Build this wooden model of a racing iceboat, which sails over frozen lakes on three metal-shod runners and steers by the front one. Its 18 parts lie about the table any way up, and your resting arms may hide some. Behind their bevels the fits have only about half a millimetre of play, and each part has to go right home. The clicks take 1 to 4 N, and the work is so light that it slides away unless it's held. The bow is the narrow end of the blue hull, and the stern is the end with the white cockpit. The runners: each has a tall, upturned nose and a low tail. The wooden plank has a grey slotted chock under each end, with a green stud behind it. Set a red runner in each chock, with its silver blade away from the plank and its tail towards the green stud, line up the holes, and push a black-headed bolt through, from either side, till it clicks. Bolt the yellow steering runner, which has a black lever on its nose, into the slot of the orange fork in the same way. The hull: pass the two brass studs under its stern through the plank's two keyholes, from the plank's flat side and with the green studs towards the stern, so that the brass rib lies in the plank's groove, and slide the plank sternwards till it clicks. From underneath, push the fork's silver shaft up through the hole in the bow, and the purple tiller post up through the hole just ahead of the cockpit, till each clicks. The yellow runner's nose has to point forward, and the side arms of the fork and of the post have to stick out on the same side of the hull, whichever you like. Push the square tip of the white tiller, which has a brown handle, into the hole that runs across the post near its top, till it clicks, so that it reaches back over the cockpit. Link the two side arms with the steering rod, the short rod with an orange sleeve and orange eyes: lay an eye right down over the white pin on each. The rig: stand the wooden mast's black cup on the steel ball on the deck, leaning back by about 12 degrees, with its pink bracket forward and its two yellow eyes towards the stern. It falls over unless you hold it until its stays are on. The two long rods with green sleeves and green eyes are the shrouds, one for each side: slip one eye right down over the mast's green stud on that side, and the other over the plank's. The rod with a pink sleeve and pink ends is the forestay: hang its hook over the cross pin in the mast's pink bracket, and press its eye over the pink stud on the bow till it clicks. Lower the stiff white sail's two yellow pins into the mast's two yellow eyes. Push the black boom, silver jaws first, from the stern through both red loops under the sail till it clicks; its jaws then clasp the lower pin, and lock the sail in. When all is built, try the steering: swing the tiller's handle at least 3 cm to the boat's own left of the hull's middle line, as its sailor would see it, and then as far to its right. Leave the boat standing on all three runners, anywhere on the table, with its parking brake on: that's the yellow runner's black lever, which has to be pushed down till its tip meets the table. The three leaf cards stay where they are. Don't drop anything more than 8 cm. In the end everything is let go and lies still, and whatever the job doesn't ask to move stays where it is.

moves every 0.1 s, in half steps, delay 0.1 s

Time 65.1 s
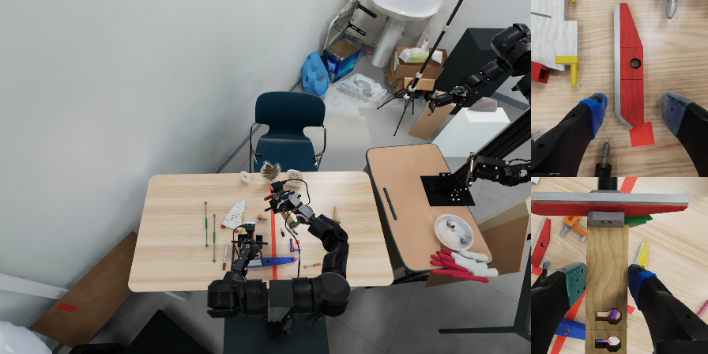C560 R519791377484593532591501542032e568744320 L490835353504580560600497496031e470774273

L496502498500500502469
L496502498498500502477
L496500498500500500477
L498500498500500500477
L498494498
L498488498
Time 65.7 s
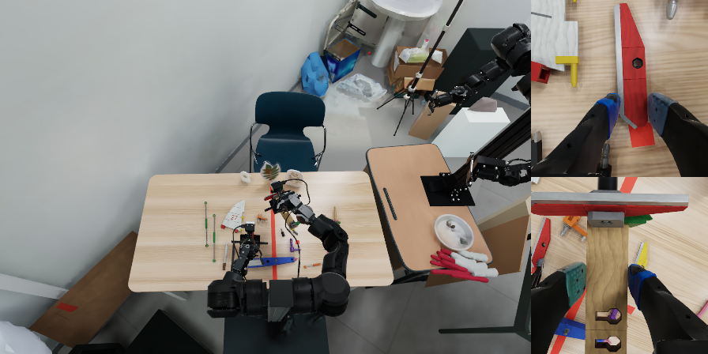C560 R519791377484593532591501542032e568744320 L490835353504580560600497496024e470774273

L496476500
L496470498
L498464498
L498464498
L498478498
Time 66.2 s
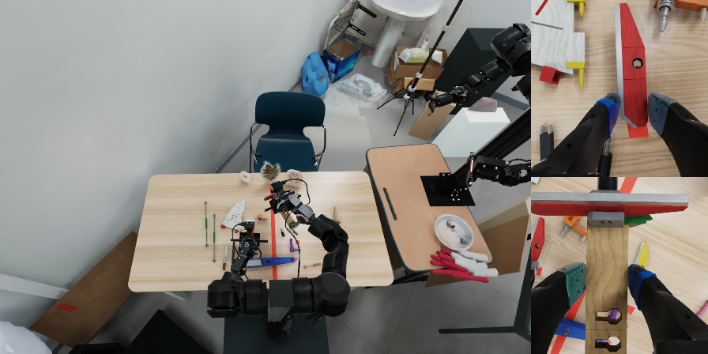C560 R519791377484593532591501542032e568744320 L490827353505580560600496497024e469774272

L498494498
L496502496
L496502496
L496502496
L498502496
L496502496
L496502496
L498502496
L498502496
L498502496
L498502496
L498502496
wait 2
